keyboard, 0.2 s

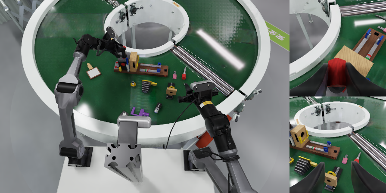R 203 631 391, -19 36 91, 98 -2 21, 36. L -122 730 699, 70 59 41, 51 0 -86, 24. Camera 921, 1 88 47, 100 -1 0

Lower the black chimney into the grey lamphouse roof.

L> a2 f1 w1 z33
